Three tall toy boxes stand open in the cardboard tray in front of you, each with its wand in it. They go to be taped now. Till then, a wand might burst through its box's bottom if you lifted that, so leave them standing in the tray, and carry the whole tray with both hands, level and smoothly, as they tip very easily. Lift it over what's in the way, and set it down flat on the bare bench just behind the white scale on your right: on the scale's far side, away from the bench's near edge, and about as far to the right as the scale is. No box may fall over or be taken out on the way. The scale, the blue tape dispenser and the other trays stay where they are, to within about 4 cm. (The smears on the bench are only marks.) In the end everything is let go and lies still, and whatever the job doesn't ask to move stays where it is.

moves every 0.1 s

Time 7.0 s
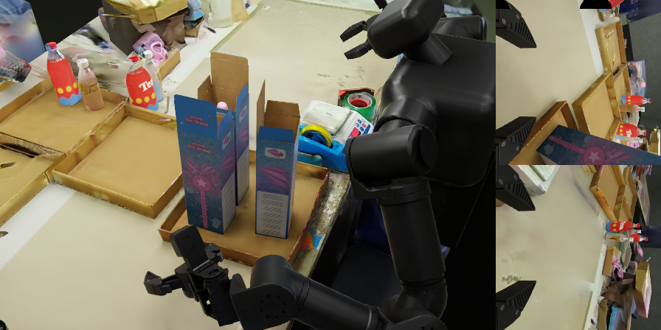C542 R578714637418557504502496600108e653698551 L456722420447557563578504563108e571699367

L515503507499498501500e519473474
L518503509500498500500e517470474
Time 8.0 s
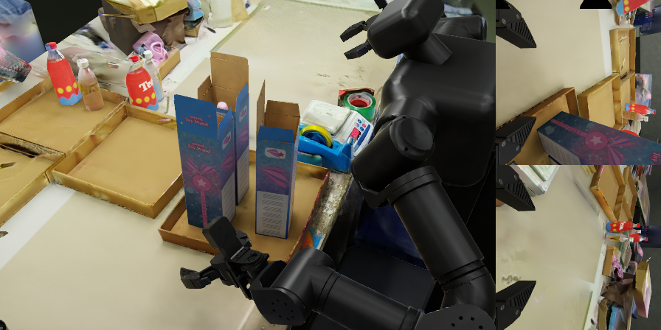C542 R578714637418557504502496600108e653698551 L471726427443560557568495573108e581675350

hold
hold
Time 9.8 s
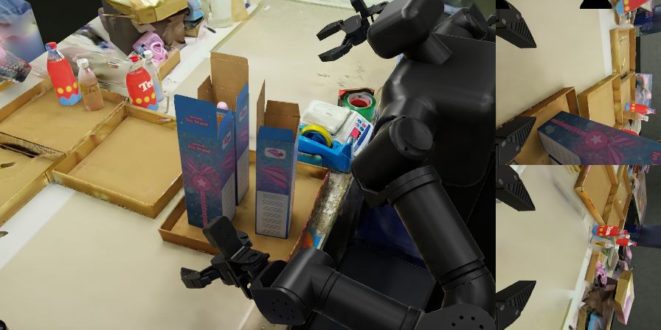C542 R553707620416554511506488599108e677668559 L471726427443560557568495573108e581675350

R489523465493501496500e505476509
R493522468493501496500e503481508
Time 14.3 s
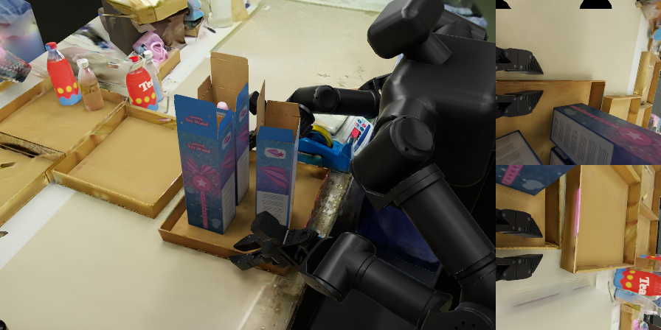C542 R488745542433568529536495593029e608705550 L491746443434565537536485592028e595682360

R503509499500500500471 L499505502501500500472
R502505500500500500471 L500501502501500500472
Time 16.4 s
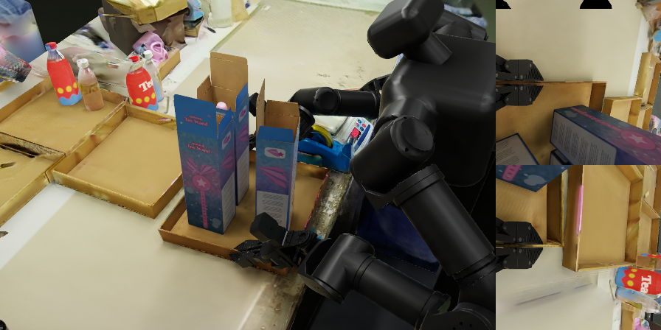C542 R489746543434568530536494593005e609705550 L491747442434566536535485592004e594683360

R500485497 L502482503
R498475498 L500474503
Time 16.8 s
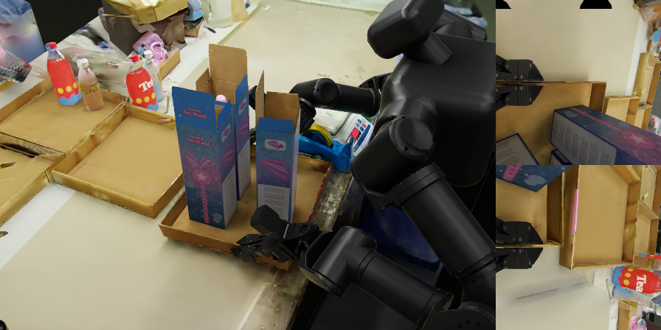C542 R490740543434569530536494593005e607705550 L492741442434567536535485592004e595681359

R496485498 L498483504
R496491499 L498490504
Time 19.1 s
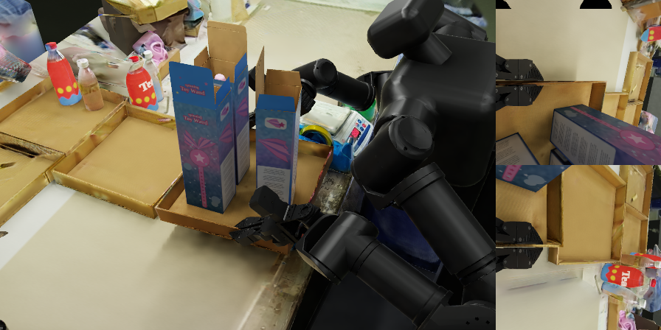C542 R488725544434569530536495593004e601703551 L491725444435566537535484592005e591680357

R482460519 L481460518e450522494
R479468528 L476467528e431527497
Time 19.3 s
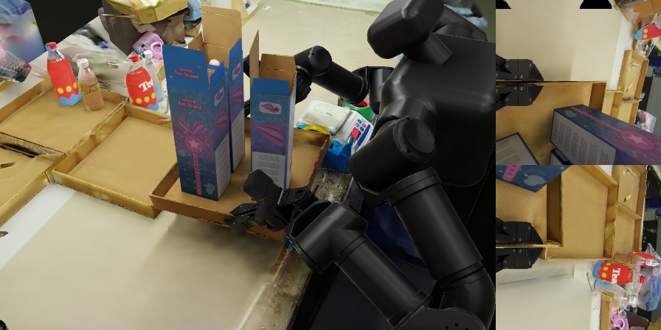C542 R485718549434569529536495593004e596701552 L487718448434566537535484592005e580685356

R478475534 L474473534
R486483542500501500496 L480482542500502501495
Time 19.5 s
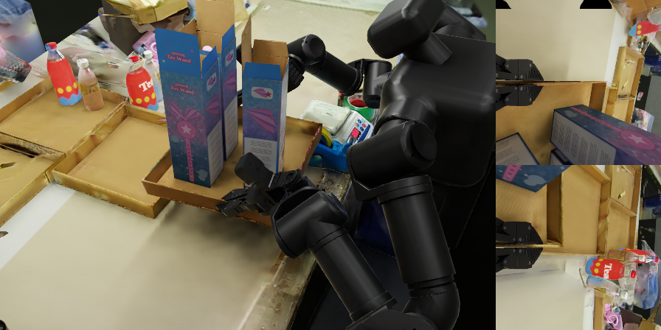C542 R481714556433568530536495593004e593697556 L483714455434566536536485592005e565690358

R493487548501502500497e500480527 L486486548
R501493552e510483528 L493491553501502501496
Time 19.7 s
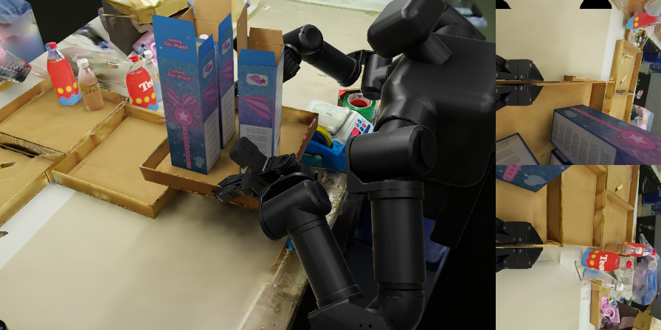C542 R480711566434568530537495593005e593693561 L481712465434566537537485592004e552695363

R507496555500502500496 L498495556501503501496
R511499558500503500496 L502497559501503500496
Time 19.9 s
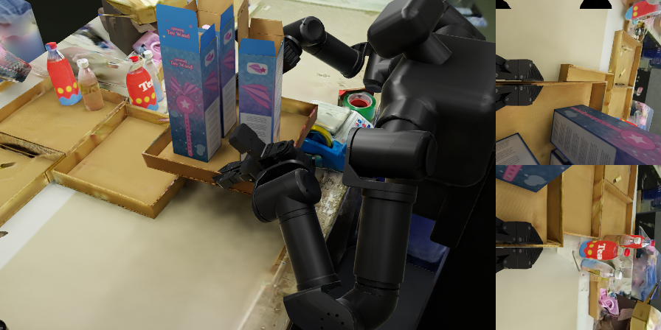C542 R481711577434568531538495592005e597690566 L481711476434565538538485591005e543701373

R513499560501503500496 L502497561501503500496
R514498562501504500496 L503498562501504500496
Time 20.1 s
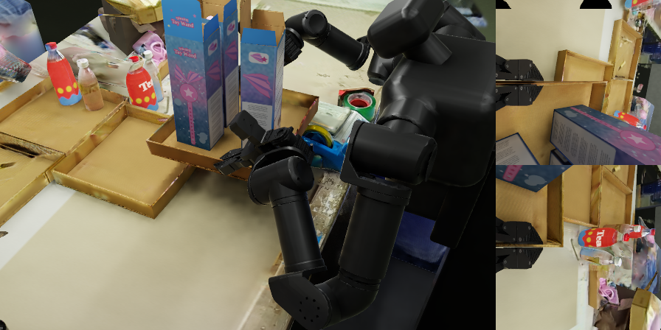C542 R484711589435568532540495591005e601687571 L481711488435565539540485591005e537706385

R514498561500504500496 L503498562501504500496
R514499561500504500496 L503498562501504500496
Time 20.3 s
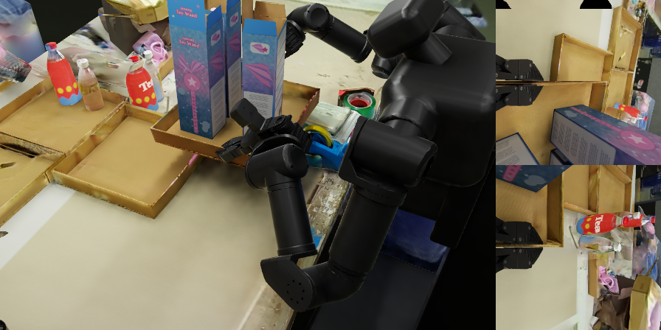C542 R487711601435568534542495591005e604684575 L482711500436565541542485590005e534709398

R515499562501503500496 L503498563501504500496
R515499562501503500496 L504498563500503500496
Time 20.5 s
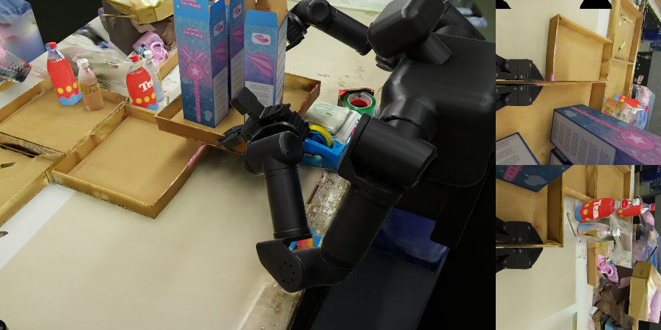C542 R490711613436568535544495590005e607680578 L482711513437565542544485589005e532711409

R515498561500504500496 L505498562500503500495
R513498560500504500496 L504498561500503500495
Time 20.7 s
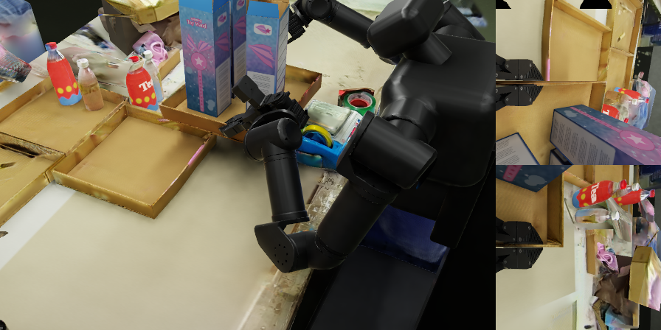C542 R492711625437568536546495589005e609676581 L483711525437565543545485588005e531710421

R513498560501503500496 L504499561500503499496
R513498561 L506499562e488484546
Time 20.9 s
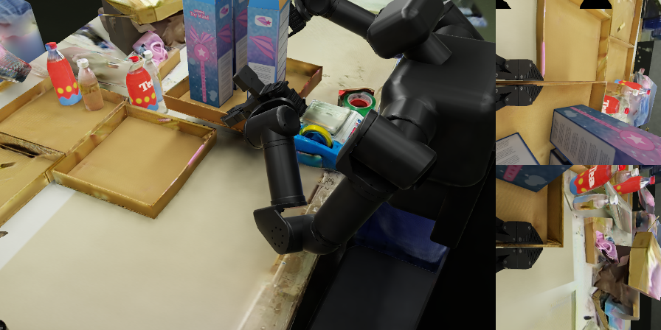C542 R495712637437568537547495588005e610672584 L484711537439565544547485587005e530708431

R512498562501502500496 L507499563501502500496e487480544
R510503557e490486505 L506504558
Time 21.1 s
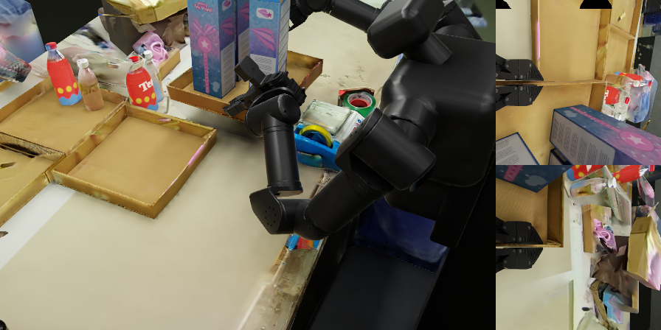C542 R497712649437568538547495588005e609669585 L485712549439565545548484587005e527705439

R510511551500502500496 L506511552
R507525537 L505524537
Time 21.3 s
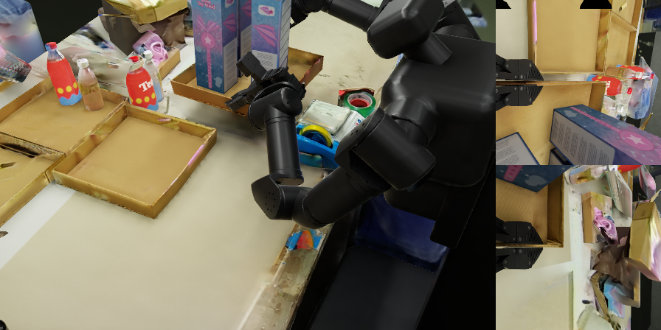C542 R499715658438568538548495587005e607668585 L486716559439565546548484586005e528702445

R504532525 L504531526e495492511
R503545513 L503544513e497498501
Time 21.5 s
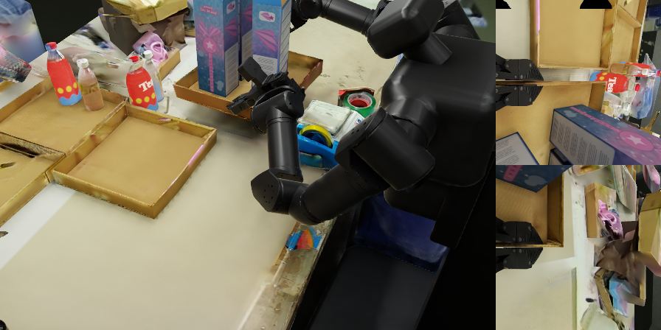C542 R500723663438568539549495587005e605669584 L487723563439564546548484586005e527701446

R501552506 L501551506
R502555501 L501552502
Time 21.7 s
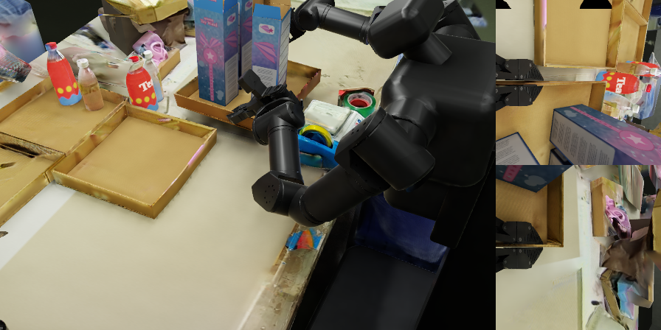C542 R499733663437568539549495587005e602671582 L487734564439564546548484586005e528702445

R503552500 L502550501
R502534500 L502532500
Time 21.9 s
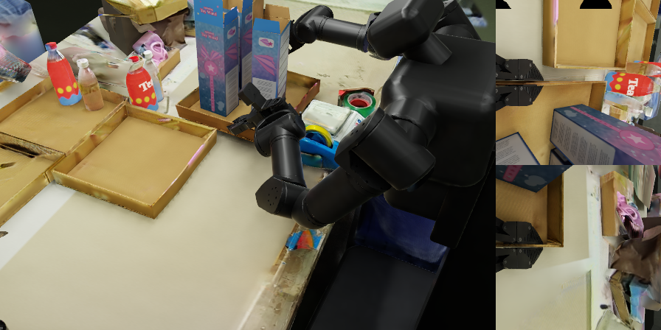C542 R500743663438568539549495587005e599674580 L487743563439565546549484586005e530704444

R502520500 L502518500e496497501
R500508502 L500506503e491494502
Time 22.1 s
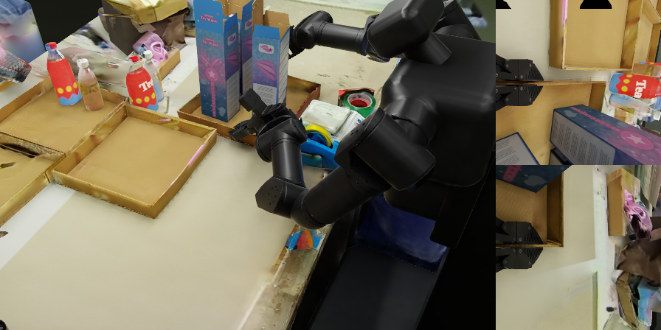C542 R500746663438569538549496587005e598675579 L487747563440565546548484586005e529703444

R499505502 L498502503
R501504501 L499500502
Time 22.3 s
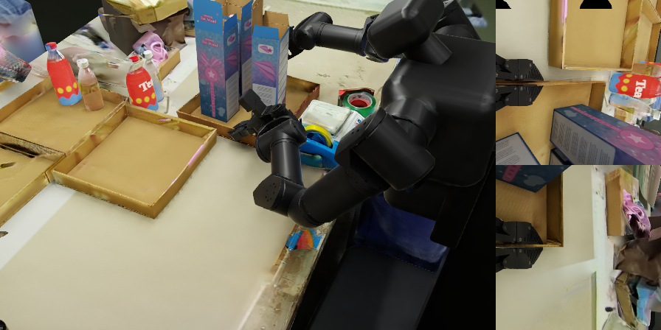C542 R499746663437568539549496587004e597675579 L487747564439565546548484586005e528703444

R502503501
R502503500
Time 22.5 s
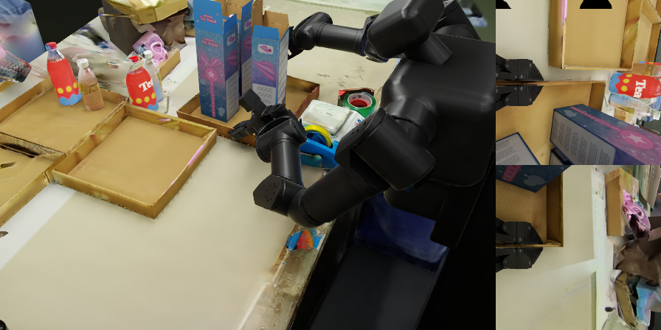C542 R499746663437568539549496587004e597675579 L487747564439565546548484586005e528703445

R502503500
R502503500
R502503500
R502503500
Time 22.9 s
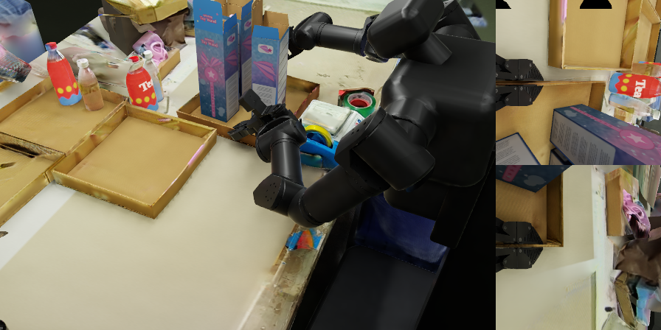C542 R499746663437568539549495587004e597675579 L487747564439565546548484586005e528703445

R502503500
R502503500
R502503500
R502503500
R502503500
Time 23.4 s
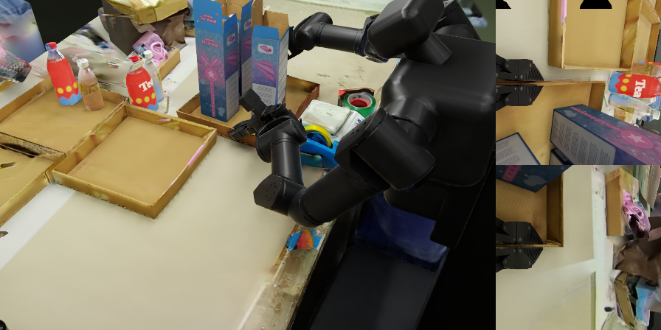C542 R499746664437568539549495587004e597675579 L487747564439565546548484586005e528703445

R502503499
R502503499500500499514 L500500500500501500514
R502503500500500499511 L500500500500501500509
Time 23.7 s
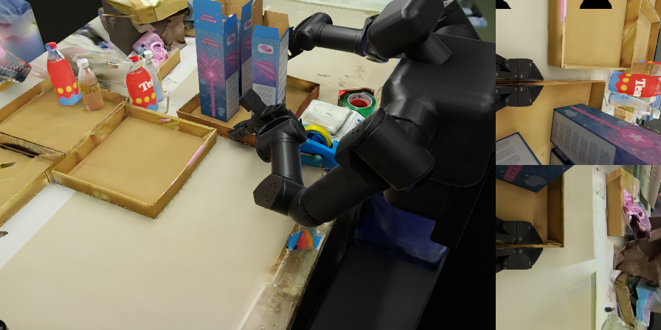C542 R499747663438568538548495587009e597675579 L487747564439564547549484586009e528703445

R502502500500501499508 L500500500500500499507
R501496503 L498502498
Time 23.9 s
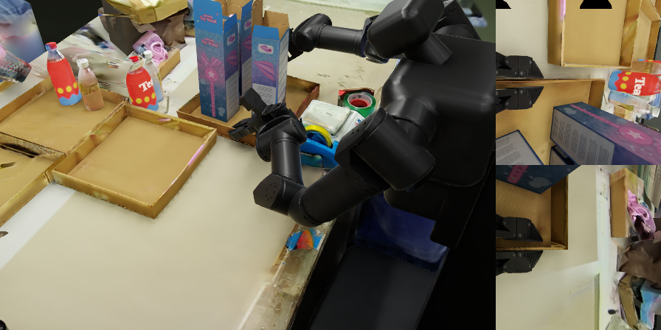C542 R500748662438569538548495587014e597675579 L488746565440564547549483586013e528702445

R500495504 L498502498
R500496504 L498502498
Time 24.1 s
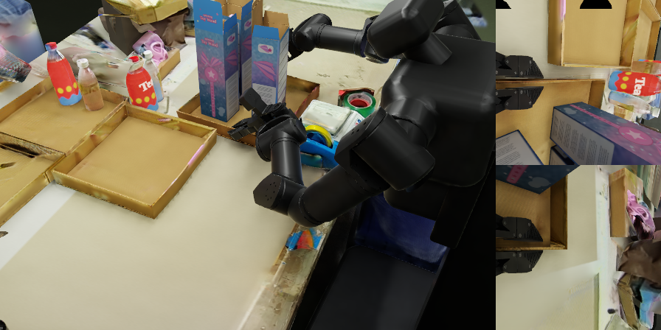C542 R500748662438569539549495587014e597675579 L488746565440565547549483586014e528702445

R500496504 L499502498
R503487500 L502493494
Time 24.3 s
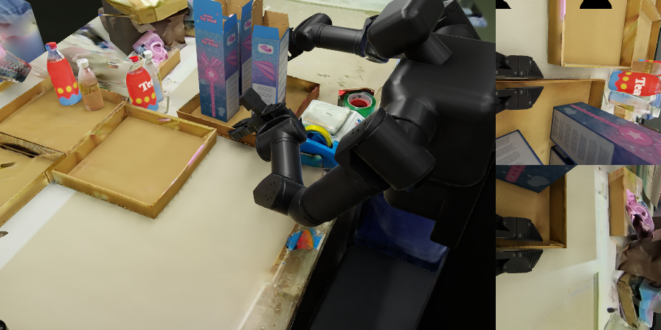C542 R500747663438569539549495587014e598675579 L488746564440565547549484586014e528702445

R507480496 L505484491
R514467492 L512467487
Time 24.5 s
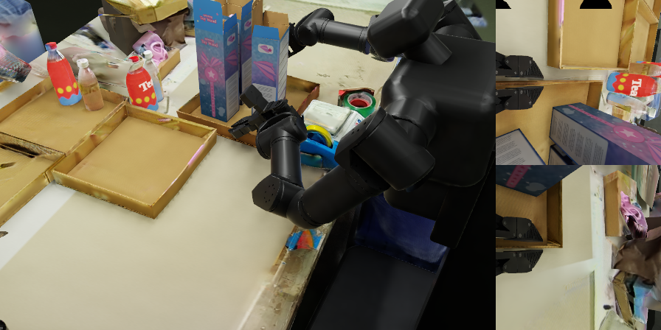C542 R501742661438568539549495587014e604675581 L489741562440565546548484586014e527703443

R519457488 L517456483
R517458491501499500536 L515459487501501500536e488497489
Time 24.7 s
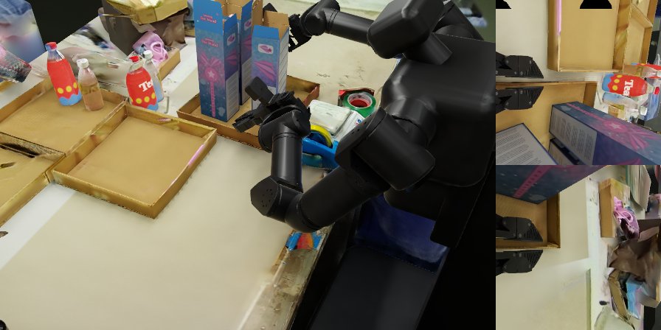C542 R505732659438568539549495587019e611673583 L492733558440566546548484586018e525703440

R513468493501499500536 L512468490501501500536e489495493
R507486495500500500526 L505483494500500501526
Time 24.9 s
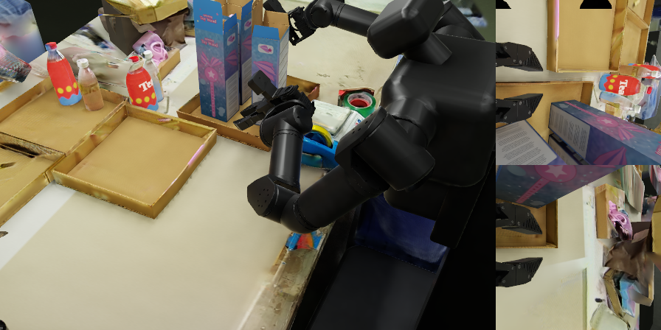C542 R507726658438568539549495587044e615672585 L494727556440565546548484586043e523702439

R503496500500500500509 L503494499500501501510
R502503499
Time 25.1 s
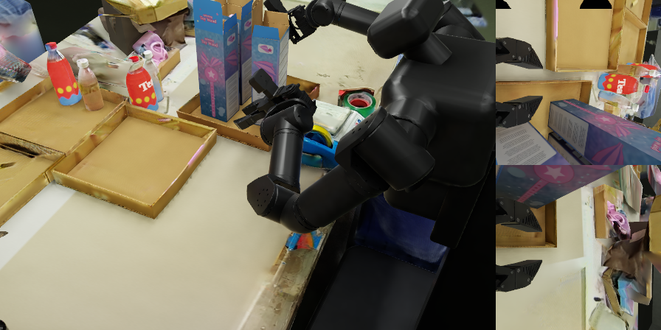C542 R507726658438568539549495587049e616672585 L494726556440565546549484586048e523702439

R502502500
R502502500
R502502500
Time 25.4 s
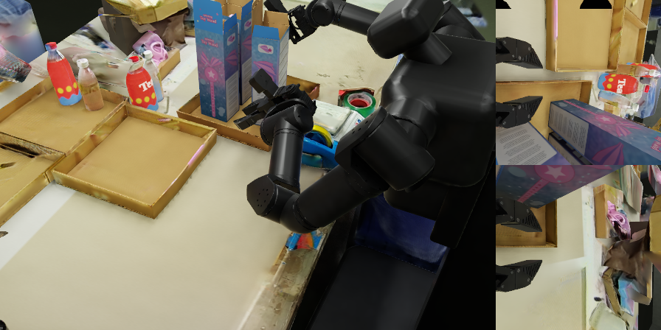C542 R507726658438568539549495587049e616672585 L495726556440565546549484586049e523702439

R501502499
hold
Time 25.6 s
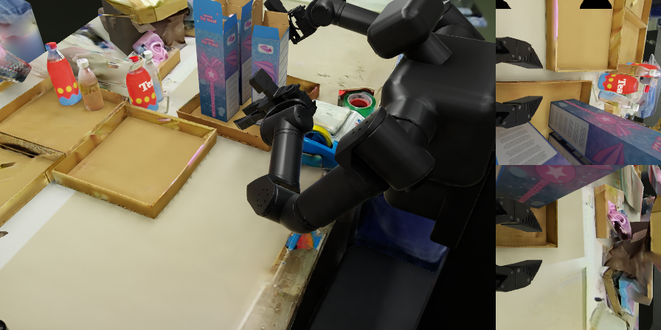C542 R507726658438568538549495587049e616672585 L495727556440565546549484586049e523702439

hold
hold
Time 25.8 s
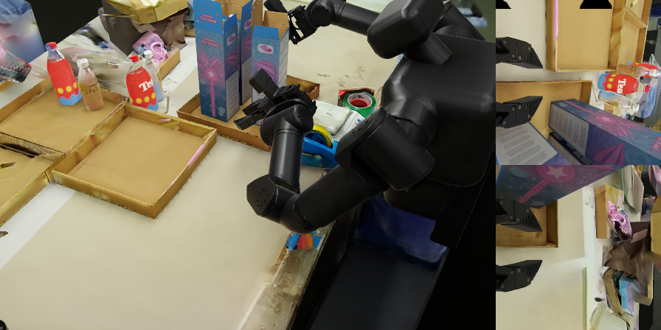C542 R507726657438568539549495587049e616672585 L495727556440565546549484586049e523702439

hold
hold
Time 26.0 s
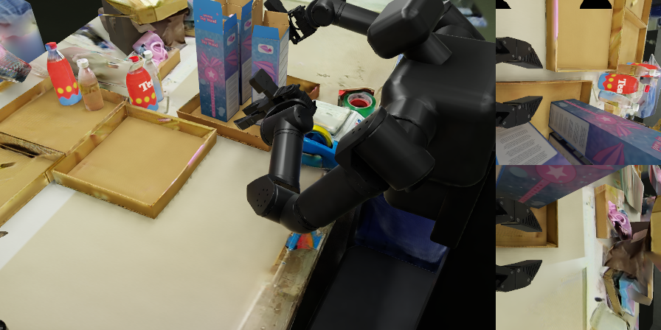C542 R507726657438568539549495587049e616672585 L495727556440565546549484586049e523702439

hold
hold
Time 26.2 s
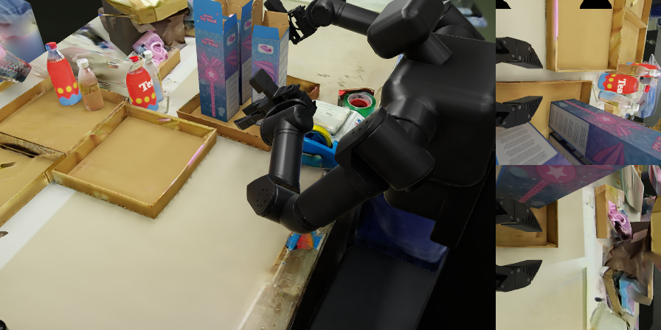C542 R507726657438568539549495587049e616672585 L495727556440565546549484586049e523702439

hold
hold
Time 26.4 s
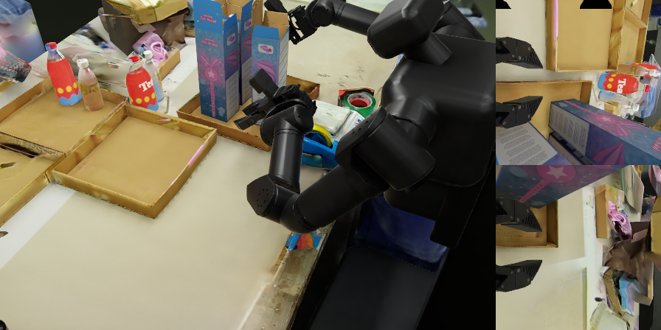C542 R507726657438568539549495587049e616672585 L495727556440565546549484586049e523702439

hold
hold
